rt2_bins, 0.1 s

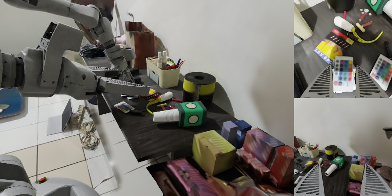R 344 -259 303, 94 0 -34, -1 -100 -2, 119. L 636 132 36, 24 -33 -91, -81 -59 -1, 66. Camera 70 -648 514, 57 67 -48, 76 -65 0

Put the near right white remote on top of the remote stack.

0 128 128 128 128 128 128 2 127 127 130 128 128 127 112
